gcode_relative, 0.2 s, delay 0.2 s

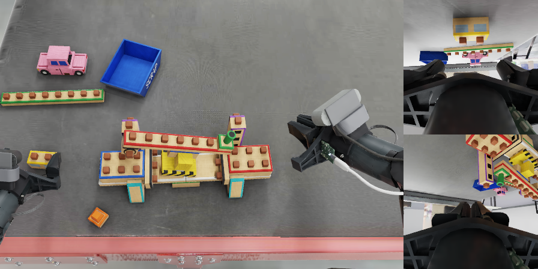R 322 -214 243, 67 49 -56, -58 82 1, 0. L 340 322 86, 88 -7 -47, 10 99 4, 84. Camera -6 -4 840, 46 -5 -88, -4 -100 3

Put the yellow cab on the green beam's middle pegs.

T1 G91 G1 X0.0 Y0.0 Z0.0 A0.0 B-0.1 C-0.1 S0.0
T2 G91 G1 X-3.2 Y1.3 Z-3.7 A0.1 B-0.1 C-0.5 S84.4
